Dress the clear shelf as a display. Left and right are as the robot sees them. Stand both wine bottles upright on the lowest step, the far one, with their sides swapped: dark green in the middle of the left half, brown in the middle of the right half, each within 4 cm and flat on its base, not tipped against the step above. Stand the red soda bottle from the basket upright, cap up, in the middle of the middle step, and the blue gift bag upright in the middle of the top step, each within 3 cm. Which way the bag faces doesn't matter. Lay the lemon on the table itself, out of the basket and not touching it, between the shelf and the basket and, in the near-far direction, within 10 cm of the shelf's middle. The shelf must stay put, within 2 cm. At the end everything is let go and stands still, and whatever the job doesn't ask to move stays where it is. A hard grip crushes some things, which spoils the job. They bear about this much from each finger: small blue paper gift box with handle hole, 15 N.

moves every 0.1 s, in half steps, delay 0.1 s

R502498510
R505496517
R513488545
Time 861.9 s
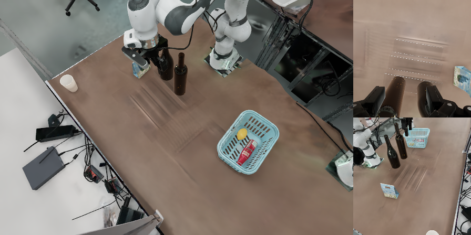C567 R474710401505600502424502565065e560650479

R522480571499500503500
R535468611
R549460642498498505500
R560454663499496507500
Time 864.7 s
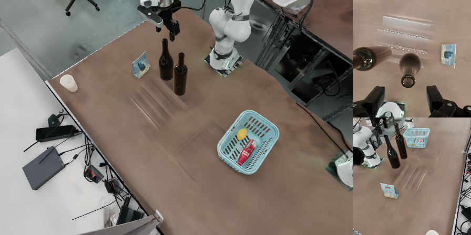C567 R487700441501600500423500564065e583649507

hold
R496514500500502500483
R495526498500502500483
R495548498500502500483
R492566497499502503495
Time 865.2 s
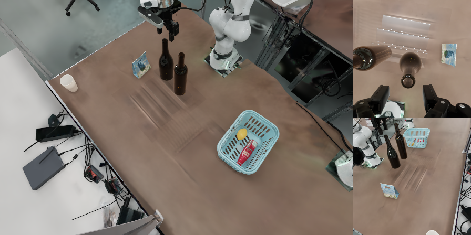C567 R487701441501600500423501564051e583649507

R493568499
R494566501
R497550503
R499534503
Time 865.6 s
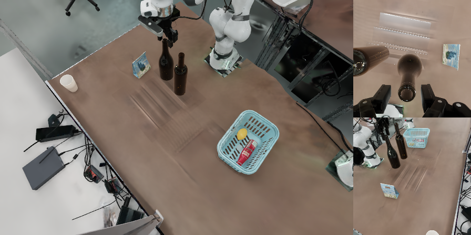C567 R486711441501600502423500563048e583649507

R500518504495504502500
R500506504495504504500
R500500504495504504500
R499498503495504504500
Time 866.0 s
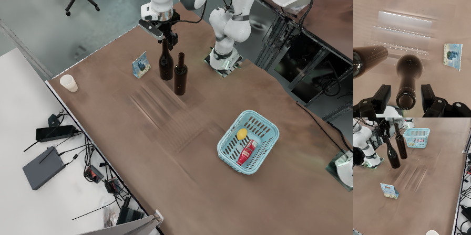C567 R486715441501600502423500563048e583649507

R499498503495504502500
R499498503495504502500
hold
hold
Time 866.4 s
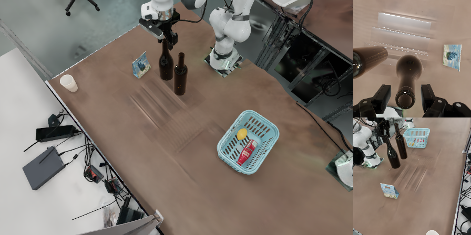C567 R486714441500600501423500564048e584650508

hold
hold
R500500496
R500500496
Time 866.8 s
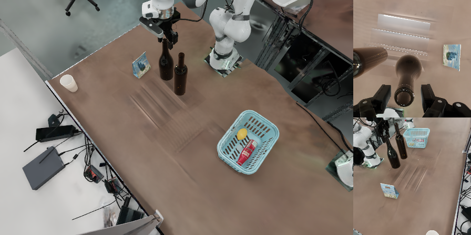C567 R486714442500600500424500565048e585650509

R500500496
R500500496502500499460
R500500496502500499460
R500500496500500500460
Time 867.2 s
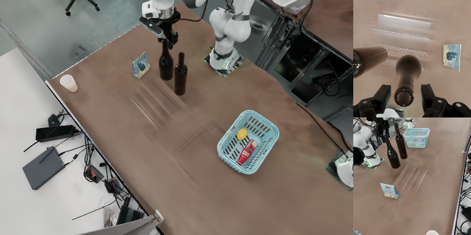C567 R486714442500600500424500565042e585650509

R500500496500498500463
R500500496502498499471
R500500496500500500471
R500500496500500500471
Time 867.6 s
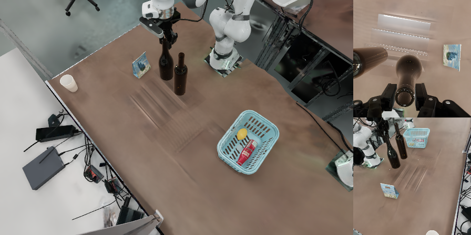C567 R486714441500600500424500565029e585650509

R498500496
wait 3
R498488496
R498476496
R498450495
R498422495
R492414482
R486418467
R477440432
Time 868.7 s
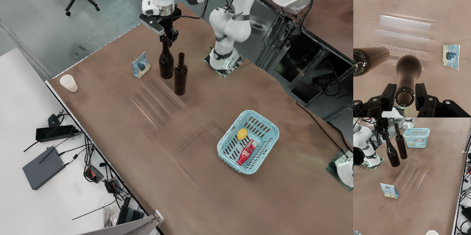C567 R487708440499600500423500564029e584650508

R469462404
R457476377499500498490
R446480362
R434486354498500501490
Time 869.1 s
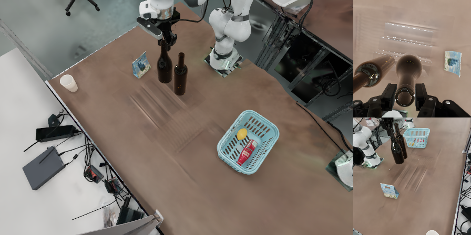C567 R485705431499600499423499564029e580648503

R427490353
R431508358495502504490
R437522366495502502490
R451548382495502502490
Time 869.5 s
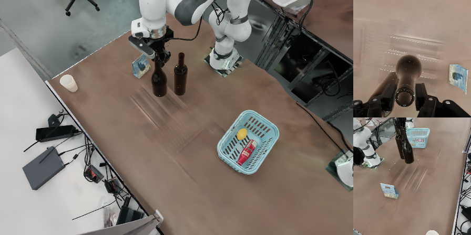C567 R477708407498600500423499564029e567648488

R463566396
R475586417
R486598432495502502490
R493600455495502502490
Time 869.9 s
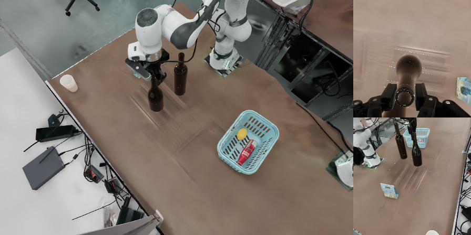C567 R473722391497600499423498564029e560650477

R498596475495502502490
R499568494
R496542502
R493508505
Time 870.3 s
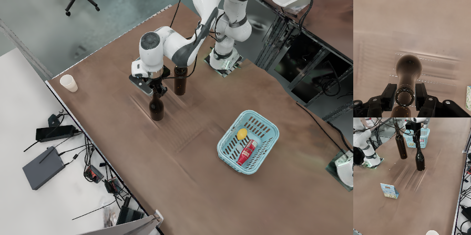C567 R473739386497600499423498564029e558651473

R493488503494502501490
R490476502494502501490
R490474502494502501490
R490474502495502502490
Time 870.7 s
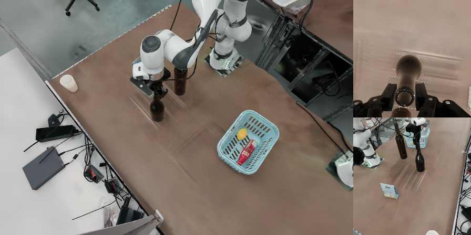C567 R474743386497600499423498564029e558651473

R490474502495502502490
R491474504
R494478507
R499484507
R502492505
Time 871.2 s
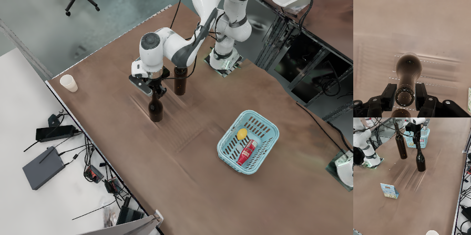C567 R472740386496600497424499565029e558651474

R505498502
R507504501
R507508501
R505506502
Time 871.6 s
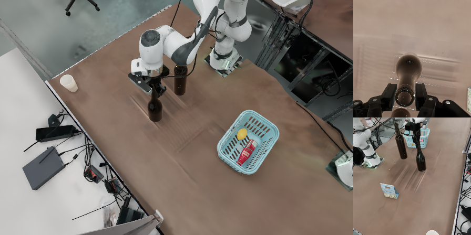C567 R472739386495600496424499565029e558651475

R503506503
R501504502
hold
hold
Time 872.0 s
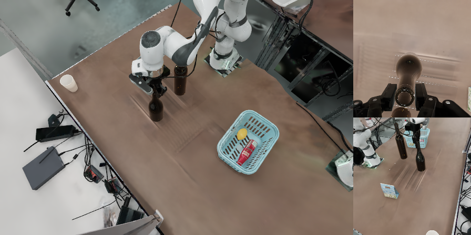C567 R473740386496600497424499565029e558651475

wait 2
R498506501
R498514501
R497520499
R497524499
R496522495
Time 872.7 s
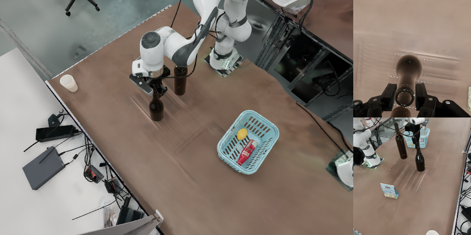C567 R473741387496600497424499564029e558651475

R492520492
R492514491
R492510491
R492508491
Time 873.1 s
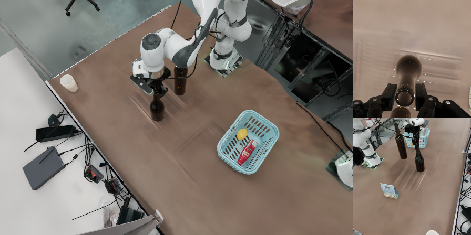C567 R474743388497600498424499564029e558651475

R490508491
R490506491
R492506491
R492506492
R493506494
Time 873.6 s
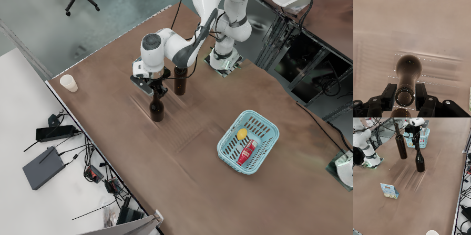C567 R473743387496600497424499564029e558651475

R496506495
R497504497
R497502497
hold
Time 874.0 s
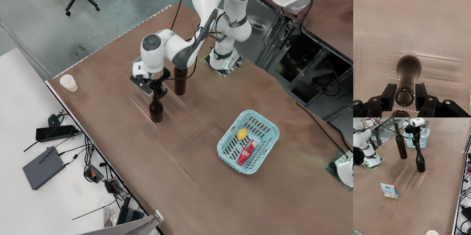C567 R473744387496600497424499564029e558651474

hold
R497500499500500500536
R497500499500500500536
R497500499500500500536
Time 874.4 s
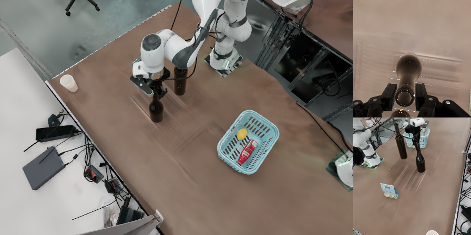C567 R473744387496600497424499564032e558651474

R500502500501500497530
R504510505503500497521
R507514506503500497512
R507514506
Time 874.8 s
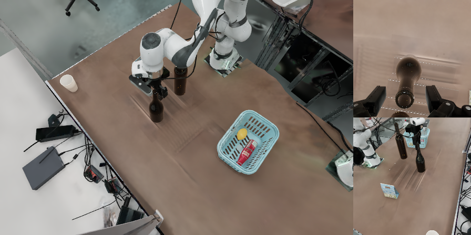C567 R472743386495600496423499564064e558651474

R507510506
R506506504
R505502502
R503498503
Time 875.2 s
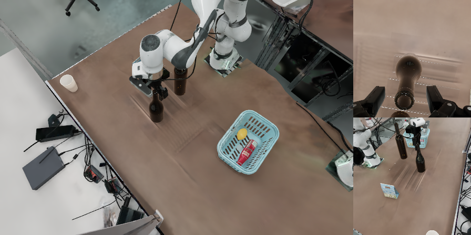C567 R472744386496600497424499564065e558651474

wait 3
R503486501
R503474501
R503442501
R502412499
R511408495
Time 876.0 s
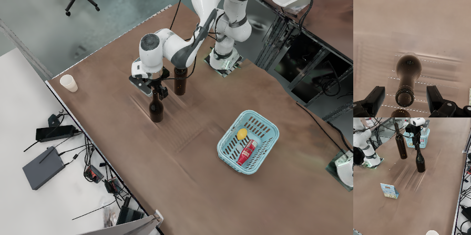C567 R472743386497600497424499564065e558651474

R521416493
R550446480497500497500
R574470470496500495500
R613490453494502492500
